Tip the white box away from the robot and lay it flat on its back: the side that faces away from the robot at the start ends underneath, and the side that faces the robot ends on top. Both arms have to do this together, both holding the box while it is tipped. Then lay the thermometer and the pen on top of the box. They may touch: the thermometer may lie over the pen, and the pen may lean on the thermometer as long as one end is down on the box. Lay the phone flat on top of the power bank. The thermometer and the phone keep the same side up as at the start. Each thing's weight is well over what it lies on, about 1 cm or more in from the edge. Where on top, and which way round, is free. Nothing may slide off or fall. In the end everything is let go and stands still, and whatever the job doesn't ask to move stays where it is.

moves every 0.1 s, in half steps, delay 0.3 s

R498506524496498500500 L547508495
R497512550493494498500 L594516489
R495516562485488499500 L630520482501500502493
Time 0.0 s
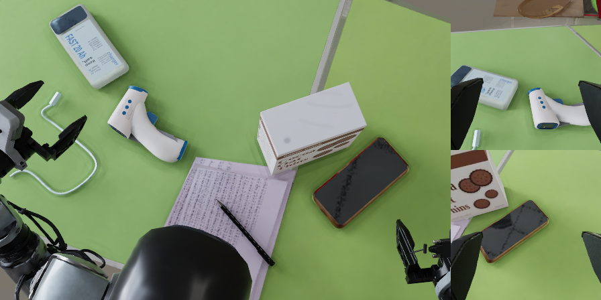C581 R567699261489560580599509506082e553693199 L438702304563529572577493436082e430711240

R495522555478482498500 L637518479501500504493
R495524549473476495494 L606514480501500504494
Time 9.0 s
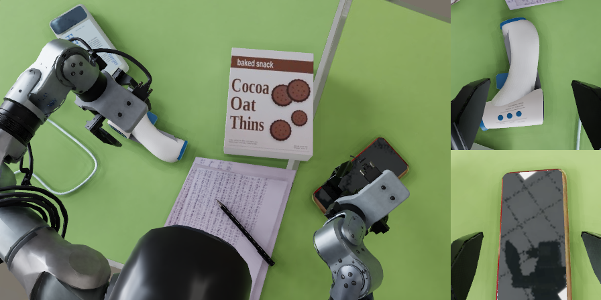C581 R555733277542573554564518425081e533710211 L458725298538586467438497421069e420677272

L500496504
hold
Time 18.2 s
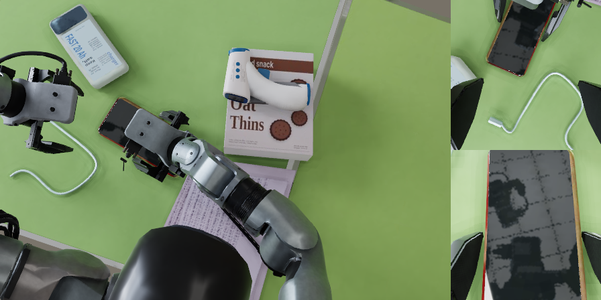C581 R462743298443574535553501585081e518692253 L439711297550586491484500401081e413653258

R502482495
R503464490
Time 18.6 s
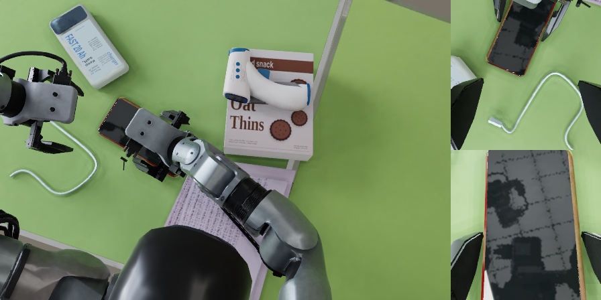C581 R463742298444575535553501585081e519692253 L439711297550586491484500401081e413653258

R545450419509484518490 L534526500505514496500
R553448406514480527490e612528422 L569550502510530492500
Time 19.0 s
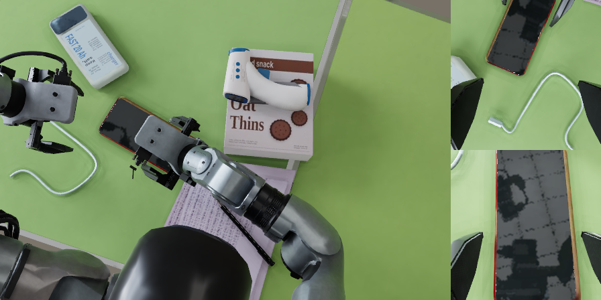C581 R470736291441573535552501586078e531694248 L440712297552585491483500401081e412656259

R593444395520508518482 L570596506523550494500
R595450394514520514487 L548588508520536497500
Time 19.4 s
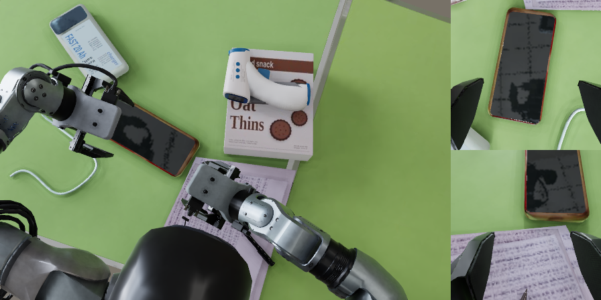C581 R486733275434564538551501586060e549695230 L456726297556581483458510410081e413671265

R575482425497538497500 L498504501503504503500
R548496446498528501500e499432434
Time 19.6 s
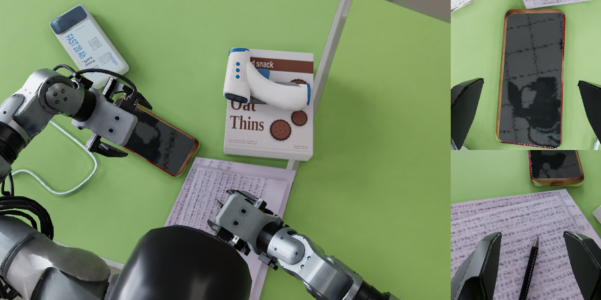C581 R496731264436563545558501581049e557689215 L459733297556581482450515415081e415678267

R517498477503514503500e495476468 L506500498
R509500490 L504500499
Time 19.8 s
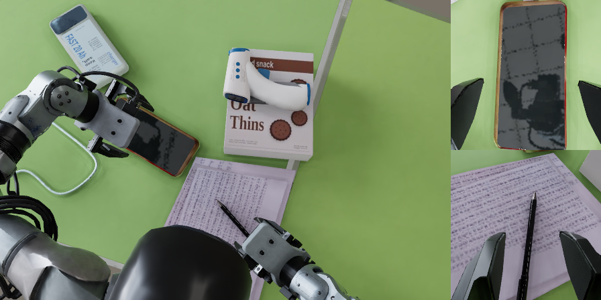C581 R508730253448567553571501570044e560678202 L459735298555582483449516415081e416680267

hold
R500502494
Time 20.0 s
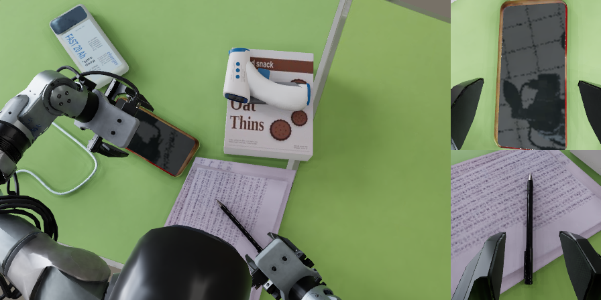C581 R510730251449566555575502566044e560674198 L459735298555582482449516416081e416680267

R499502492
R499502492
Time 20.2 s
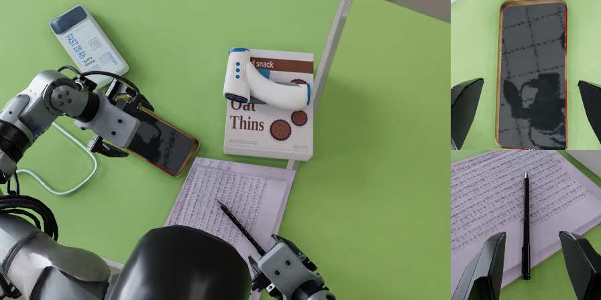C581 R510729251450565558576500565044e560673197 L459735298554582482448516416081e416679267

R499502492
R498502494
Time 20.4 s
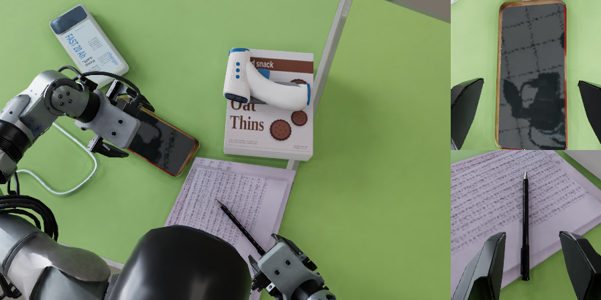C581 R510729251450565558576500566044e560673197 L459735298554582482448516416081e416679267

R499500496
R497500497
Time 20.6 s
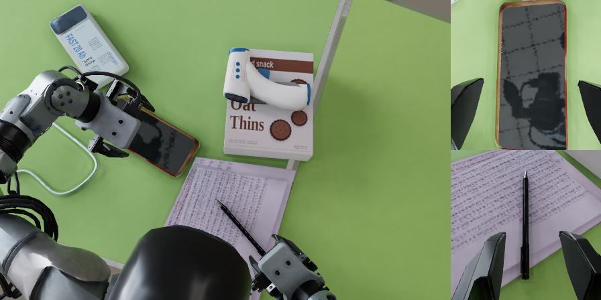C581 R511730251450565557576500566044e560673197 L459735298554582482448516416081e416680267

hold
hold
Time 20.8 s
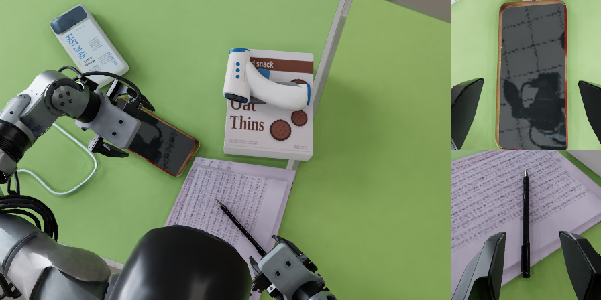C581 R511730251451566557576500566044e560673197 L459735298554582482448516416081e416680267

hold
hold
R492508507498500501494 L509514495500498500500
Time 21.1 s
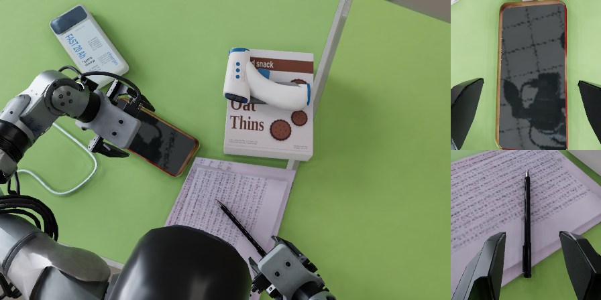C581 R510730250450566557575500566044e560673197 L459735298554582482448516416081e416680267

R484516514500500500494 L518528491500496500500
R480534520500502500488 L516536492
R484552519497502497491 L508534497
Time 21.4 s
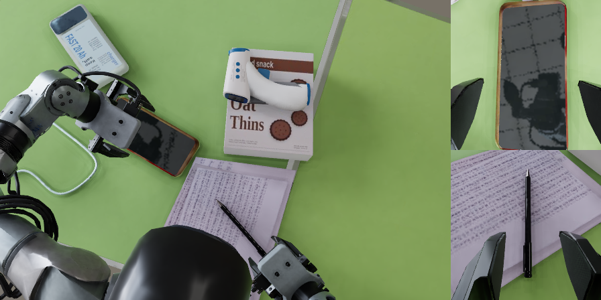C581 R510730250450566557575500566042e560674197 L460735298554582482448517416081e416680267

R491556516496502495489 L501528504496498506500
R496554512496500495493 L501520508490498508500
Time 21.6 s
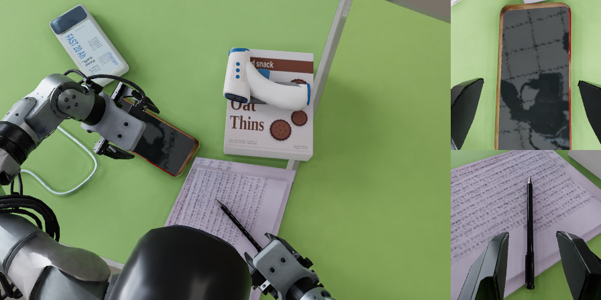C581 R507731253449564557576502565035e559679198 L462738297555582483449517416081e417682268

R502544506498500494493 L498516507480498514500
R503534503 L495518504471498519500
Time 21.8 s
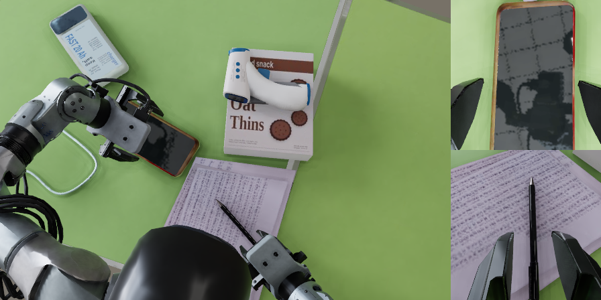C581 R505736255449564558576502565028e557685199 L463740297555582483449516415081e418683268

R503518501 L492514501478498515500
R501508504 L491508499486498509500
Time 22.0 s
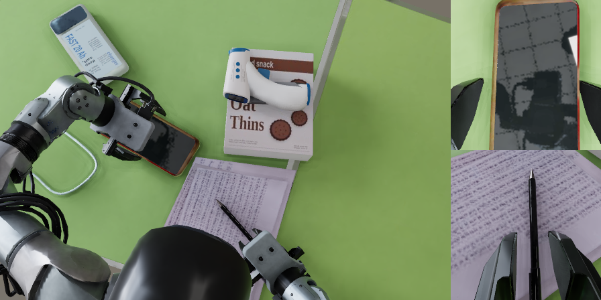C581 R505740255450566557576502564023e556688199 L464741298552582479448511415081e420685270

R501502502500498500480 L490504497495498504483
R503502501500498500480 L497500497498500501483
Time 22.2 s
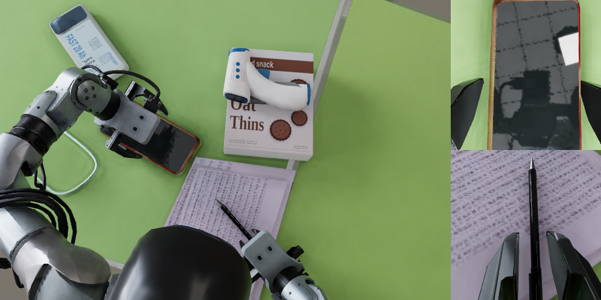C581 R505741255451566557576502564021e555689199 L464742298549583474448504415081e422686271

R503502501500500500491 L499500498498500501487
R504502500499500498494 L499500498498500501487
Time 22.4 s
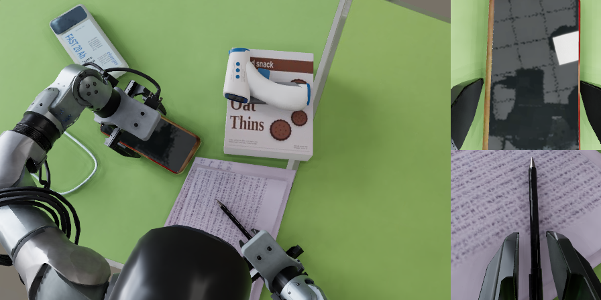C581 R505742255451566557576501565010e555689200 L463743298547583472449500414078e423687272

R504502500501500497494 L497500499498500501487
R503502501499500498494
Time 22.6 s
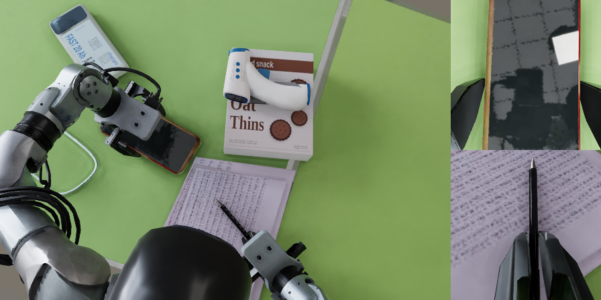C581 R505742255450566557576502565008e555689200 L463743298547583472449500414078e424687272

R502480499 L499482498
R502460499 L499464498
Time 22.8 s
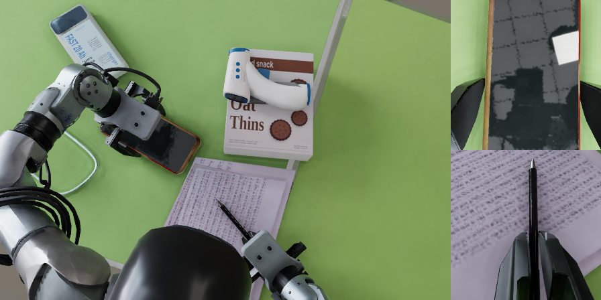C581 R505742255450566557576502565008e555689200 L463743298547583472449500414078e424687272

R498422501 L504434500
R493396505 L510414503
